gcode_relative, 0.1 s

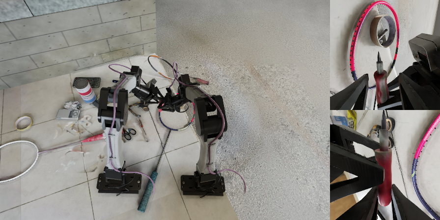R 364 11 92, -1 76 -65, -3 -65 -76, 16. L 409 19 97, 0 -77 -64, 0 -64 77, 42. Camera -176 -6 970, 51 0 -86, 2 -100 2

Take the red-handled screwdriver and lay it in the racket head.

T1 G91 G1 X0.0 Y0.0 Z0.0 A0.0 B0.0 C0.0 S0.0
T2 G91 G1 X-0.6 Y6.5 Z6.0 A0.1 B0.2 C-0.1 S42.4
